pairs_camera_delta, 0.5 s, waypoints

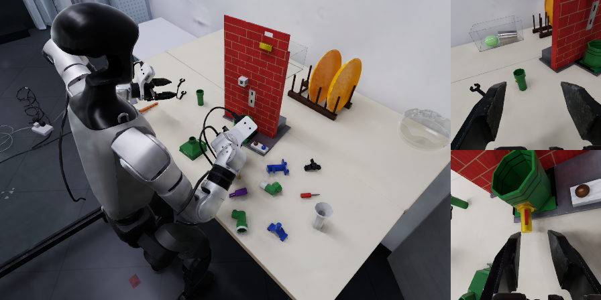R 25 -32 916, 16 -11 98, 67 74 -2, 28. L -181 -209 974, 87 -17 46, 41 75 -51, 59. Camera 683, 0 -70 -72

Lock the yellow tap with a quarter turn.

R: position x=-4 y=-5 z=+1 rotation rx=+0.5 ry=-0.5 rz=-1.0 grip=-1 | L: position x=-10 y=+5 z=+8 rotation rx=-2.0 ry=-2.1 rz=-0.1 grip=+1
